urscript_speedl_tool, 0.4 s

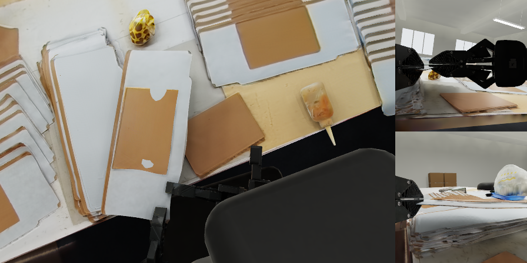R -60 771 -12, -98 14 16, 14 99 -3, 2. L -84 772 -69, 11 2 99, 13 99 -4, 2. Camera 871, 0 99 15, 100 0 0

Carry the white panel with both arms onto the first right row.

speedl(in_tool([0.106, 0.004, -0.044, -0.01, 0.39, 0.05]), a=5) # right
rq_move(255) # right
speedl(in_tool([0.028, -0.001, 0.111, -0.07, 0.38, -0.01]), a=5) # left
rq_move(255) # left
